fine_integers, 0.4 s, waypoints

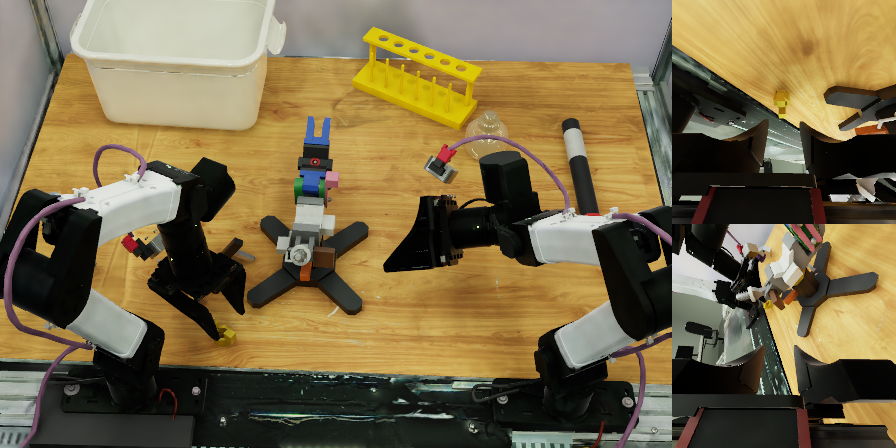R 173 -68 122, 13 93 -33, 62 -34 -71, 42. L 109 189 60, -8 -10 -99, 81 -59 0, 49. Camera -668 0 1199, 64 2 -77, 3 -100 0
17348,-6781,12155,-18682,-5685,-5765,4247,10909,18857,5979,27473,13969,-1770,4866

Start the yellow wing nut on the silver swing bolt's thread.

17345,-6780,12158,-18736,-5630,-5704,4264,10822,19310,2998,27220,14413,-1804,4912
